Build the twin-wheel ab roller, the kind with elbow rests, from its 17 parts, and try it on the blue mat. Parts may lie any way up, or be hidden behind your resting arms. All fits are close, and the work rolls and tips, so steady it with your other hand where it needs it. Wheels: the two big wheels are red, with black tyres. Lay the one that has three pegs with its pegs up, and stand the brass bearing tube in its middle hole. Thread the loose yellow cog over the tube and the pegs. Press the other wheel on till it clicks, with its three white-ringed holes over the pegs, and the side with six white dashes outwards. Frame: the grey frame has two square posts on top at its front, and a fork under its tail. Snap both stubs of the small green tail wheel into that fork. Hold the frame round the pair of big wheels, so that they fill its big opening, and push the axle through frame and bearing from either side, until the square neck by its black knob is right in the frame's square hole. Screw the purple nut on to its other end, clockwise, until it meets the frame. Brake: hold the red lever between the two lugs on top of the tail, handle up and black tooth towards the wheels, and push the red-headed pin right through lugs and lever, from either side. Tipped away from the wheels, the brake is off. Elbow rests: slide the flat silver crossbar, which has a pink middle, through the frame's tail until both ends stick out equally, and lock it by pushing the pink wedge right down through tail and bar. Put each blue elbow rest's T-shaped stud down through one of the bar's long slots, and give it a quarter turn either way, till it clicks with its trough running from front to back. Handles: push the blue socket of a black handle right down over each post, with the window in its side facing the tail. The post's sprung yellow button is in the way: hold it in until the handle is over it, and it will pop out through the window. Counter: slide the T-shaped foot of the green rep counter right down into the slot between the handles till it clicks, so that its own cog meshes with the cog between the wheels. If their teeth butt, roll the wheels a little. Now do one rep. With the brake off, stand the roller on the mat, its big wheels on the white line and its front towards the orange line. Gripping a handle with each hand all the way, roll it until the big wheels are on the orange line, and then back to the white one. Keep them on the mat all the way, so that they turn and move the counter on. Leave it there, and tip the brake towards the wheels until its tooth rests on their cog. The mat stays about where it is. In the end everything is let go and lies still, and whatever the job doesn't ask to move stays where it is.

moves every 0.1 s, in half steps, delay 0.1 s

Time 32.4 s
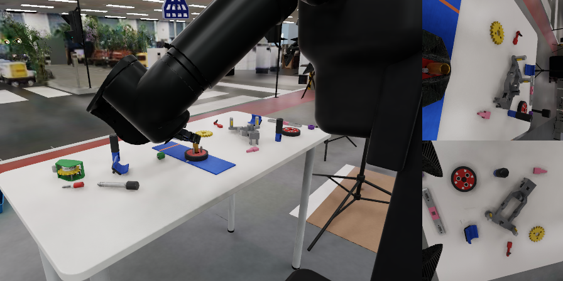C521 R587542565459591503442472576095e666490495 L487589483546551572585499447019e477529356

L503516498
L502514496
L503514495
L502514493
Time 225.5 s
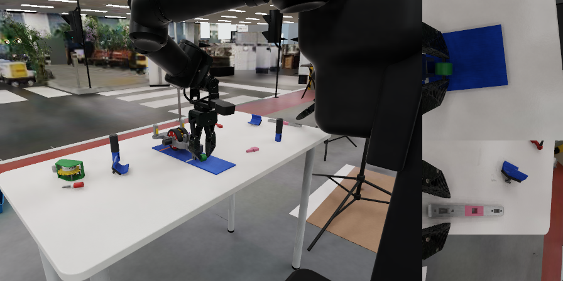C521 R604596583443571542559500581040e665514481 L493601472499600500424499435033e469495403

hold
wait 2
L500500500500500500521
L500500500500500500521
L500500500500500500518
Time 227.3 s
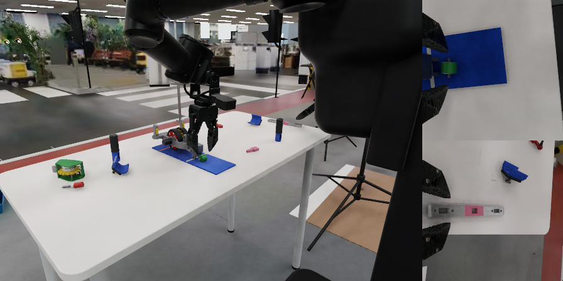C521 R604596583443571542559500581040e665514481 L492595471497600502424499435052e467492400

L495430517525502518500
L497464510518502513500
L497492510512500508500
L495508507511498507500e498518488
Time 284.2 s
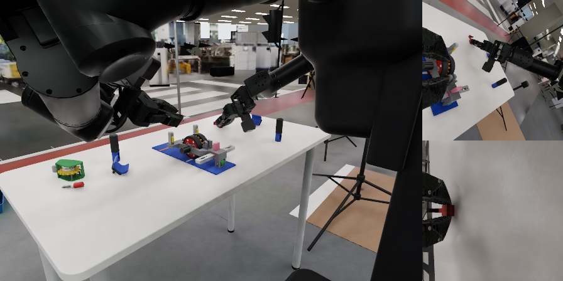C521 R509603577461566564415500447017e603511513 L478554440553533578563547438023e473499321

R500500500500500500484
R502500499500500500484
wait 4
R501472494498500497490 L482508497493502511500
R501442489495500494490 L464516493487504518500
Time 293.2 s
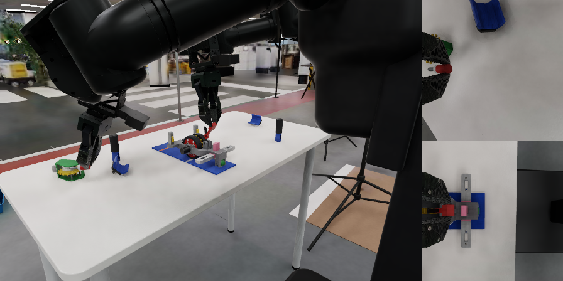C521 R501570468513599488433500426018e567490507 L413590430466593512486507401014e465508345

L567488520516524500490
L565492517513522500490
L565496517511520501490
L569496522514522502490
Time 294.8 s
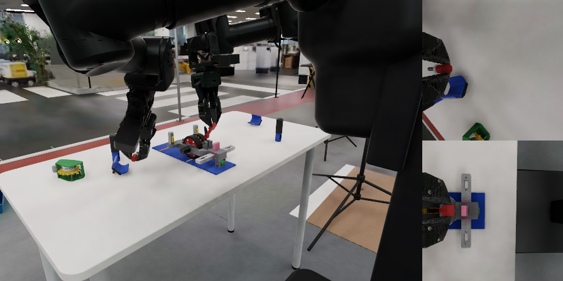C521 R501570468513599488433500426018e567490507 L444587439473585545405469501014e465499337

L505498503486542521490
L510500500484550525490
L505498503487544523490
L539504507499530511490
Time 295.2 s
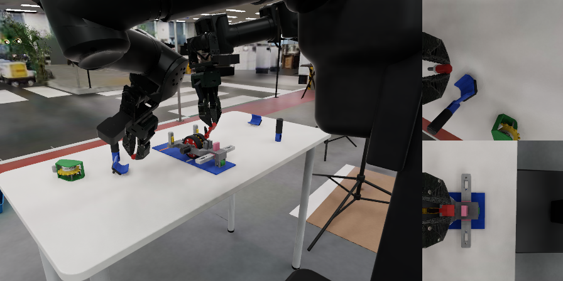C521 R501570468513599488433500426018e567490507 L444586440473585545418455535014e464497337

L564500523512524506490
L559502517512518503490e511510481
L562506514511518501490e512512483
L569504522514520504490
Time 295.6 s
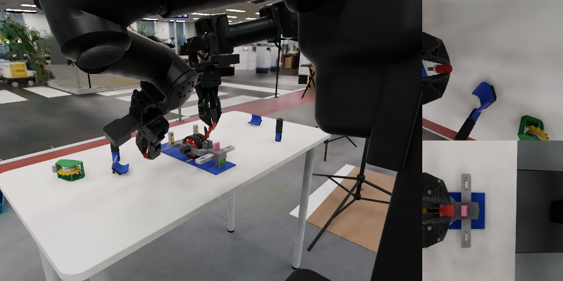C521 R501570468513599488433500426018e567490507 L453586444476580555427448545014e465497335

L561504518511516504490
L562506517511516504490
L568502528515520506490
L565506520512518503490
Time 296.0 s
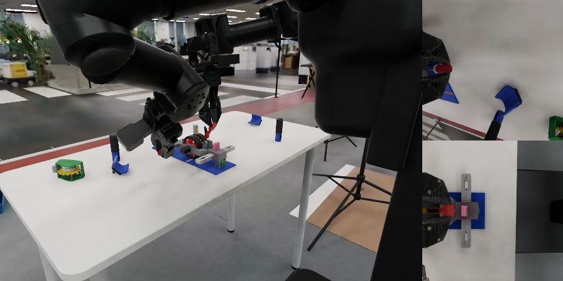C521 R501570468513599488433500426018e567490507 L464586449479573565436440548014e466499333

L559506519512516503490
L554502523512514506490e494504518
L556504522511514504490e490502523
L538498519508512504490
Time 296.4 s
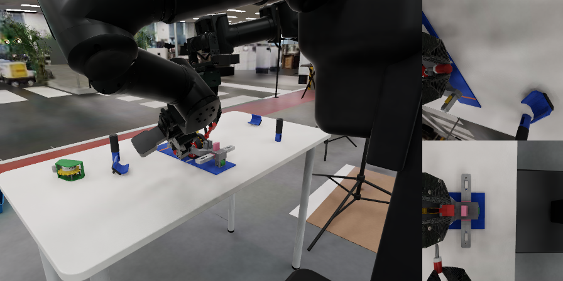C521 R501570468513599488433500426018e567490507 L475587453484567573443433548014e466501335

L527500517504508502490
L521500519504504502490
L521498519504504502490e487496528
L518500513504504502490e485490530
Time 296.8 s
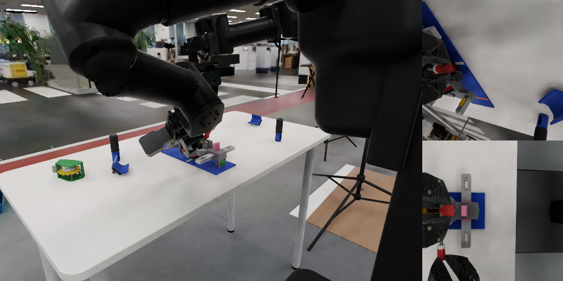C521 R501570468513599488433500426018e567490507 L480587456486564576447431549014e465502338

L511496514
L513498513
L513498513503504500490
L516498513e489490524
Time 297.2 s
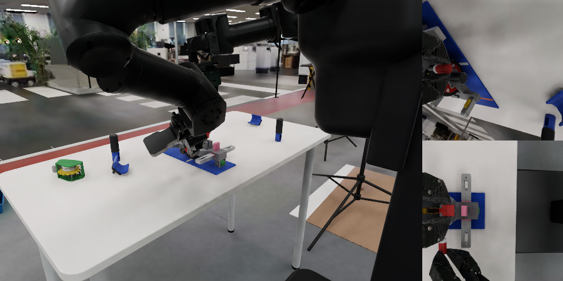C521 R501570468513599488433500426018e567490507 L482586458487562577448429549014e463501342

L509500508e488484527
L505496506
L501498504
hold
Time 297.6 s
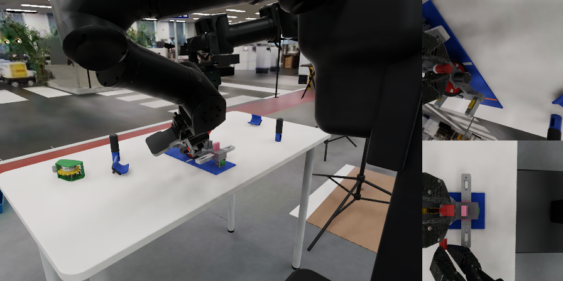C521 R501570468513599488433500426018e567490507 L483587460488562578449429549014e462499345

L502498503
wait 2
R499502498500500497490
R500504497
R500506497
R500506500
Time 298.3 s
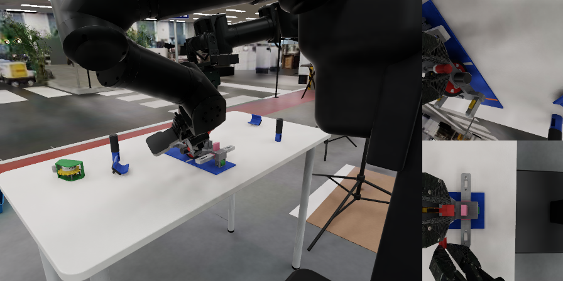C521 R500571468513598488433500426018e567490507 L484586460488562578449429549014e462499346

R500510500
R503512500
R503514500
R502514499
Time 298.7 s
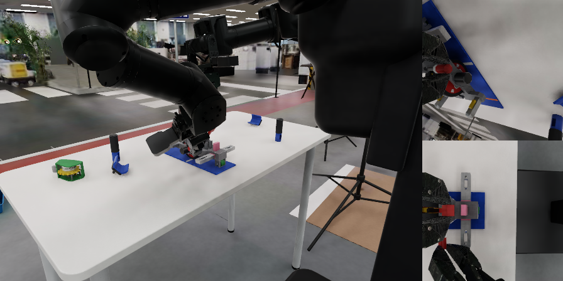C521 R500572468513598488433500426018e567490506 L484586460488562578449429549014e462499346

R502510499
R503506498
hold
hold
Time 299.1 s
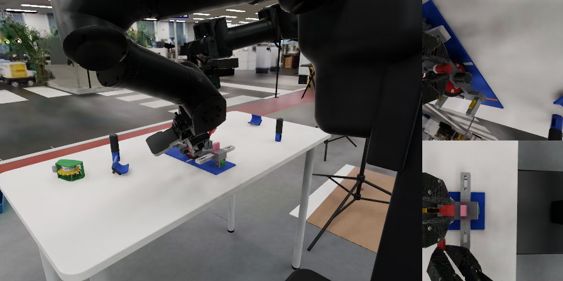C521 R500573468514598489433501426018e566491506 L484586460488562578449429549014e462499346

R502508499
R500514500
R500518500
R500516500
R502510499
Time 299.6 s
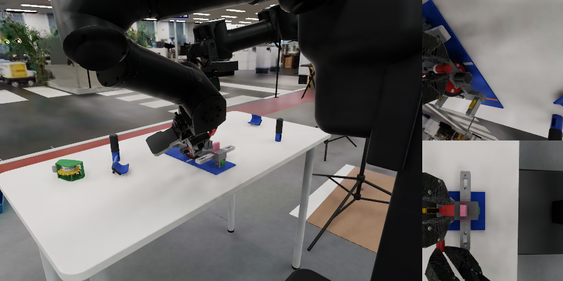C521 R500576468513598488433500426018e566492506 L484586460488562578449429549014e462499346

R502504499
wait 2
R502502499
R503502498498502501490
hold
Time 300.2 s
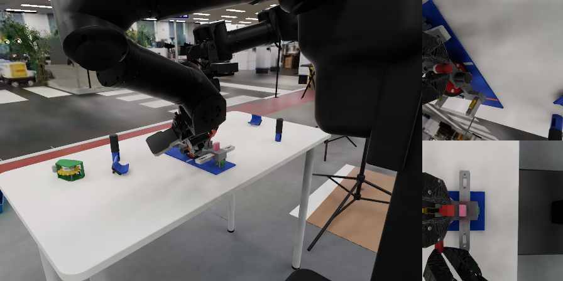C521 R500576468513598488433500426018e566492506 L484586460488562578449429549014e462499346

hold
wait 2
R498498501
R498498501498498501490
hold
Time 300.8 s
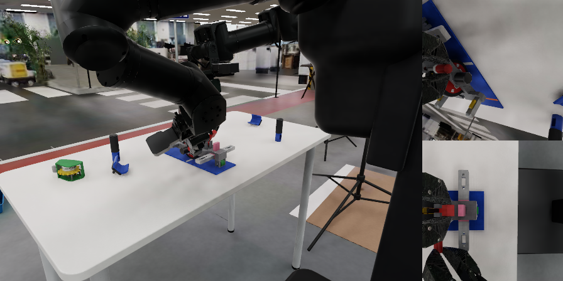C521 R501577468513598488433500426018e567493506 L484586460488562578449429549014e462499346

hold
hold
hold
L504502502503500498490
L507502502505498496490
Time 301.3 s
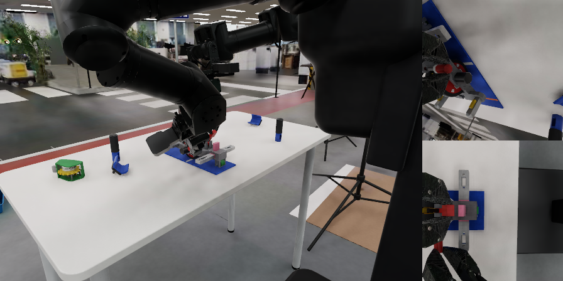C521 R501576468513598487433499426017e567493506 L484586460488561578449429548014e462500346

L506506501
L505506503e494492518
L505504506e492490525
L506502508
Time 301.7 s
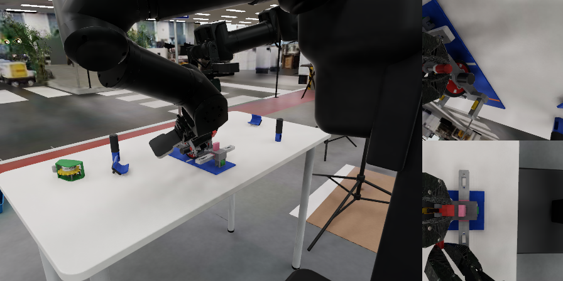C521 R501576468513598487433499426017e567493506 L485586461488560579447429546015e461500347

L506502508
L509500508
L505500506
Le496494508
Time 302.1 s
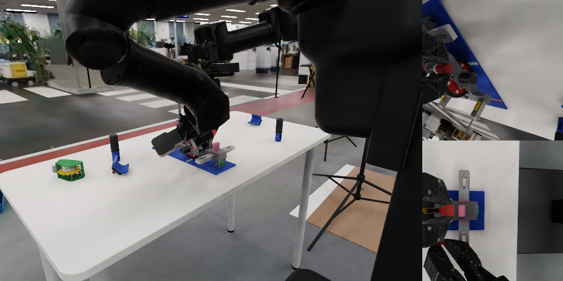C521 R501576468513598487433499426017e567492506 L486587463488561579448429547015e461499351

Le497494505
hold
hold
hold
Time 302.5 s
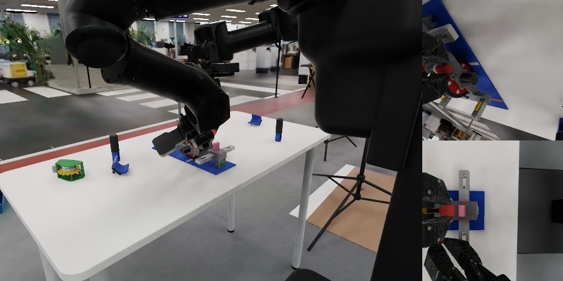C521 R501576468513598487433499426017e567492506 L487587463488560579447429547015e460499352

L501500502
L504500505
L506500508
L506498508
L504498505
hold
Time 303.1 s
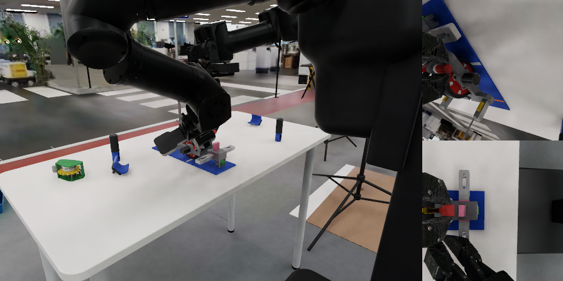C521 R501576468513598487433499426017e567492506 L488587464489561579448429547015e460500353

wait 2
L505500506
L510500510
L509498508
L507500509
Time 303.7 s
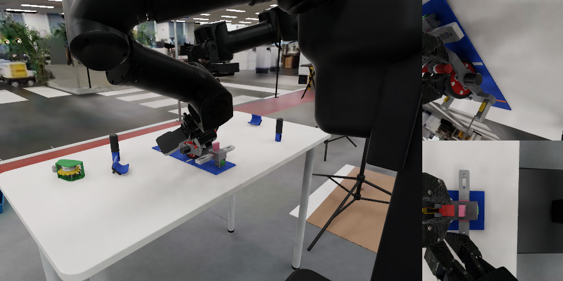C521 R501576468513598487433499426017e567492506 L489587465488561579447429547015e460500355

L509500511
L509500511
L504500505
hold
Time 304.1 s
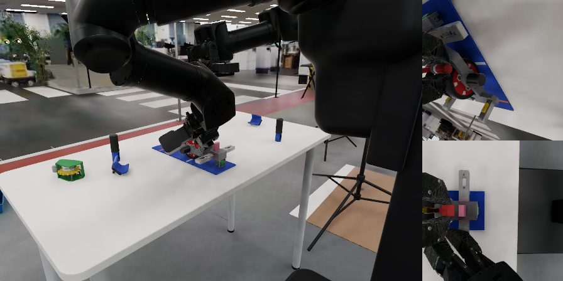C521 R501576468513598487433499426017e567492506 L490587467488561579448429547015e460501357

Le496494508
Le496494508
hold
hold
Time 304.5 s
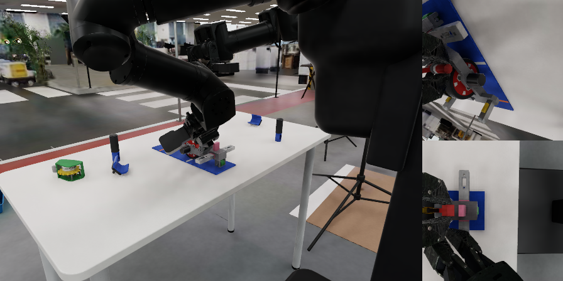C521 R501576468513598487433499426017e567492506 L490587467488560579448429547015e460501357

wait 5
R502502496508500507490 L503500500500500500514
R503504495515500516490 L503500500500500500511
R507506492516498520490 L503500500500500500509
R512506496517498518490 L496502498
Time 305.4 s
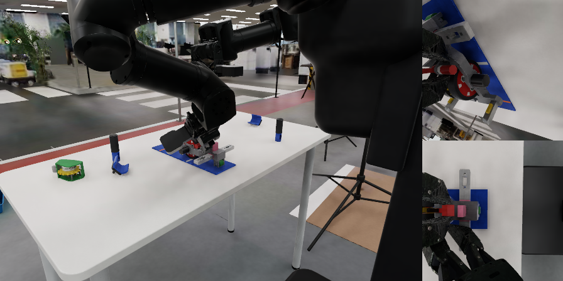C521 R500577467505600494433499426017e569492508 L491586467489560579448429547023e460501358

R509502498510500510490 L498502497
R507500499 L498502497
R501500504
R501500504
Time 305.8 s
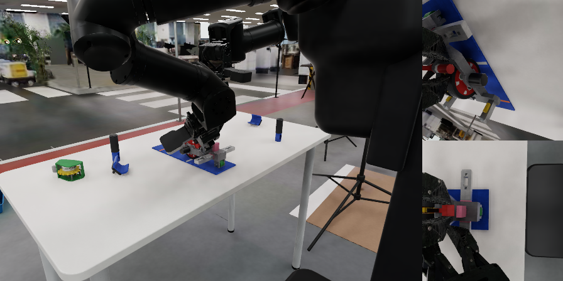C521 R502578466499600500433499426017e572492510 L491586467488560579448429547024e460501358

R501500504
R501500504
R501500504
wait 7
R500500500500500500514
R499500498500500500511
R499500498500500500509
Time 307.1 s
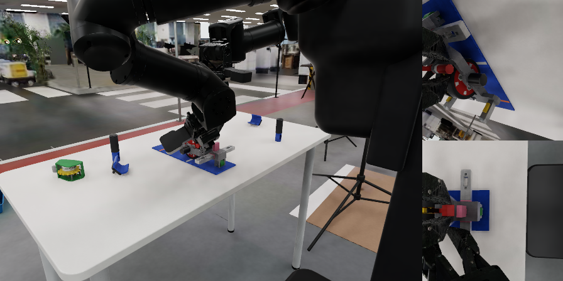C521 R502578467499600500433500426021e573492510 L490586467488560579448429547024e460501358

hold
R499476498
R499452498
R502428506 L504472466495500504500
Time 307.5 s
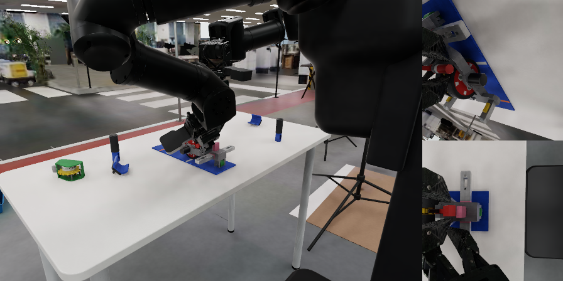C521 R502575466500600500433500426027e573491510 L490586467488560579448429547024e460500357

R508418514 L505444432491500507500
R522434531 L489432450486502511505
R534456542 L467436481481502518505
R536472543 L460440504487500518500
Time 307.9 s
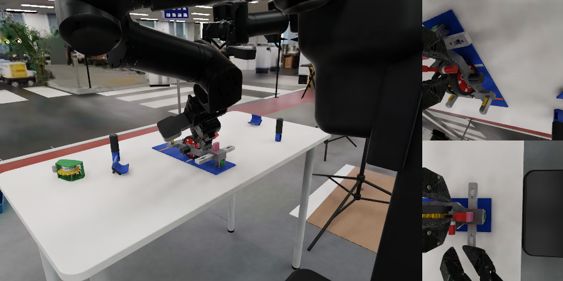C521 R505562470499600500433500426027e578485514 L488578456484567572452431554026e459494353

R538478541 L458448521487500516500
R543484548 L448456528482500517500
R543488548 L443454535485500520500
R523492525 L440460530485500520500
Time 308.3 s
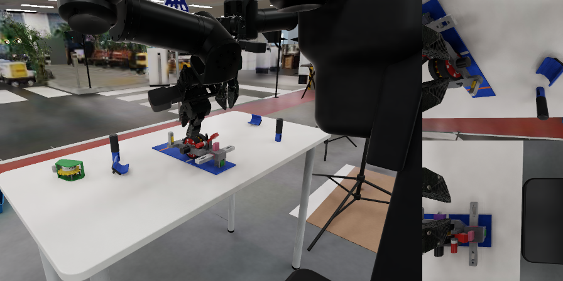C521 R514558479499600500433500426027e587483518 L479570458475574563460433563029e457486360

R505496506 L434468527482500519500
L435472524484500518500
L432476518484500518500e505432547
L428482512481500521500e509428547
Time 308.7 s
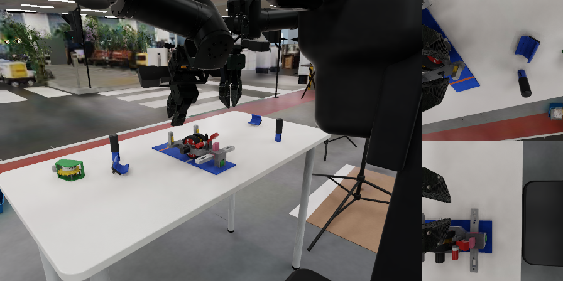C521 R516558481499600500433500426027e590482519 L467565462466578553468438571029e456476370

L428480512482500519500
Re498486501 L428486509482500519500
Re498484501 L424490504479500519500
L430490502481500518500
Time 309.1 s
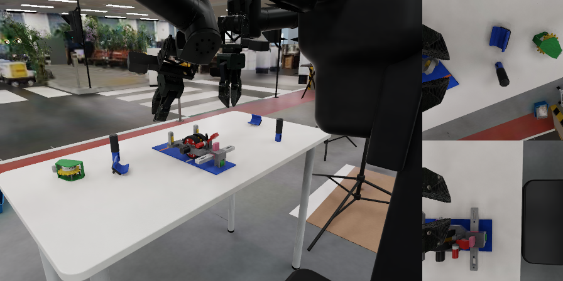C521 R515557481499600500433499426027e590481519 L454563463456580542475445580029e459465378

L426490500482498519500
L423496497481500521500
L429498498481500518500
L430502492481498518500
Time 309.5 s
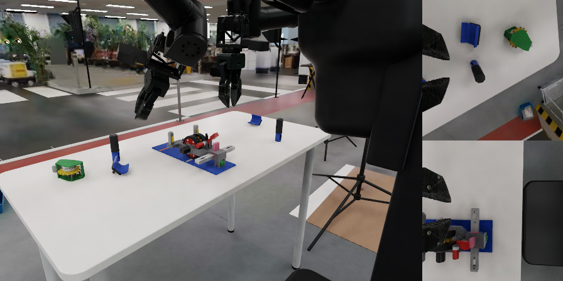C521 R515558481499600500433500426027e590480519 L439562463446579531482454587029e462458386

L427504492479500519500
L433508490481500518500
L435516483481498518500
L439530477479498519500
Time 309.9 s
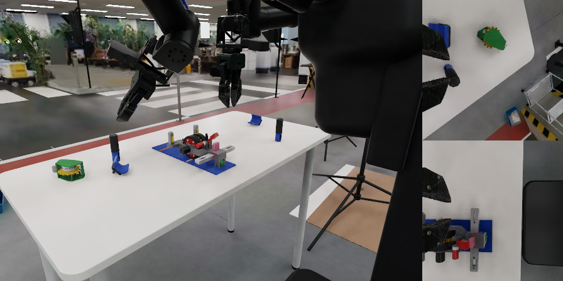C521 R515558481499600500433500426027e590480519 L426563461437575520486464592029e466456394

L447536476480500516500
L471548470480500516500
L487558464477500519500
L498564466478500515500
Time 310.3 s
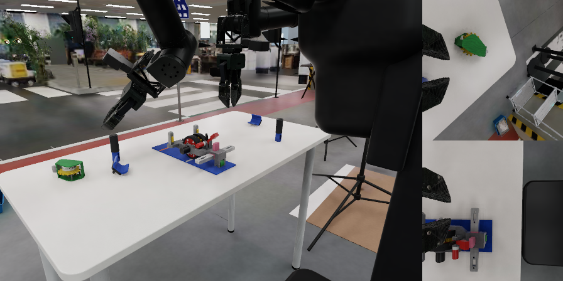C521 R515558481499600500433500426027e590480519 L417570456427568509489475596029e469461403

L495564468480500516500
L492562468481500518500
L498562471481502515500
L499540480486500508500
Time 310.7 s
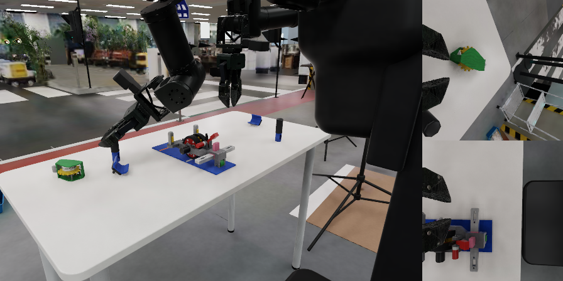C521 R515558481499600500433500426027e590480519 L415581449419559500491487599029e473474412

L490528490489500506500
Re500490500 L481524495492500506500
Re500490500 L481524492492500506500
L485522494492500506500
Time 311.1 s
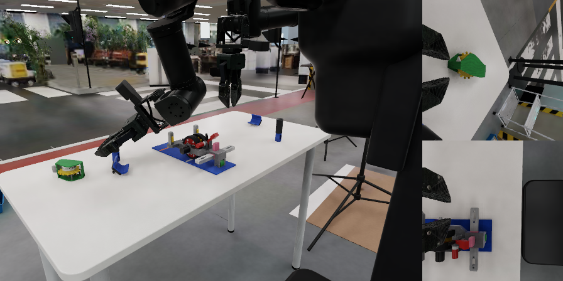C521 R515558481499600500433499426027e590479519 L412587447417555496491494599029e476481415

L488516497494500505500
L490514497495500504500e500524497
L493512498495502504500e499522496
L492516493
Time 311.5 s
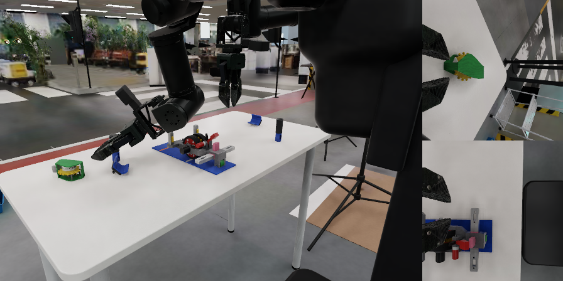C521 R515558481499600500433500426027e590479519 L410589446415552494492498600029e478486416

L492514496497500502500
L493510498
L500508500
L501504502
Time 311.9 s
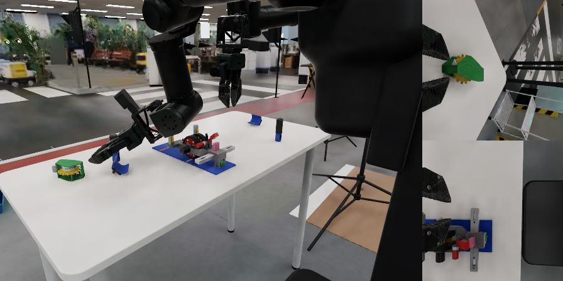C521 R515558481499600500433500426027e590479519 L408591445414550493491499600029e478489416

hold
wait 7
L486508498
L475514497
L472514494
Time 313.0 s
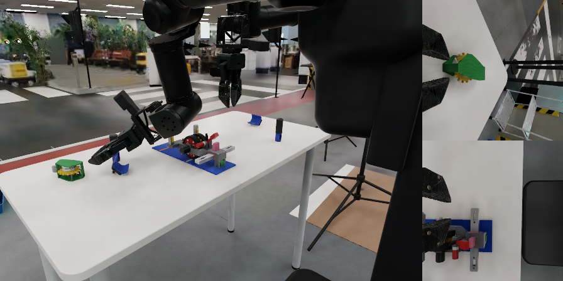C521 R515558481499600500433500426027e590479519 L407593445414551494492499600029e478490416

L483508495
L485508497
L485508497
L483508495
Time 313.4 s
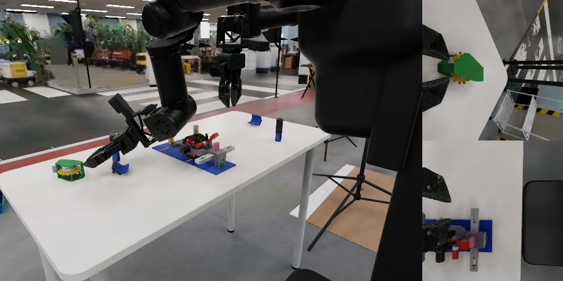C521 R515558481499600500433500426027e590479519 L403594445414551493492499600029e478492415

L486508498
L486508498
L485508497
L488504497
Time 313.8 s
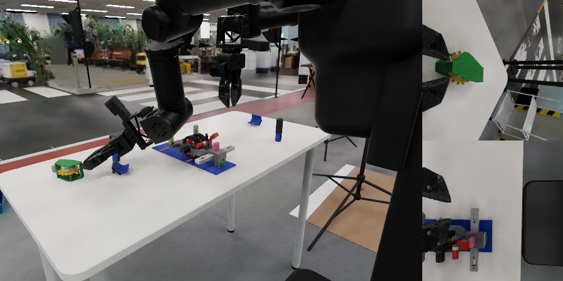C521 R515558481499600500433500426027e590479519 L401596445414551493492499600029e478494414

L493500498498500501484
L496500498498500501484
L499500498500500500488
L500500500500500500495
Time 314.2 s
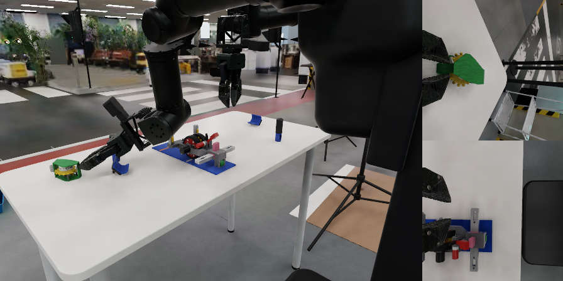C521 R515558481499600500433500426027e590479519 L399597444414550493492500600017e478495414

hold
hold
hold
L500500500500500500484
L500500500500500500484
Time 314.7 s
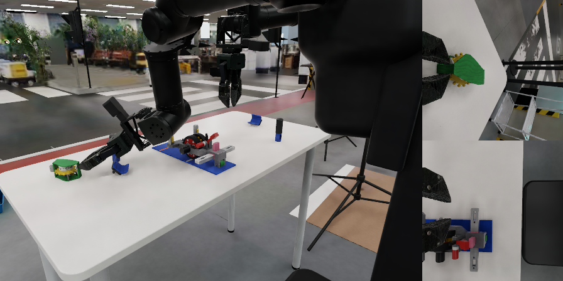C521 R515558481499600500433500426027e590479519 L399597444414550493492500600016e477495414

L500500500500500500485
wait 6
R516500510491504507509 L500470500502498496490
R531502519483510514509 L503440500505496491490
R538504531483514514507 L497424505507496492490
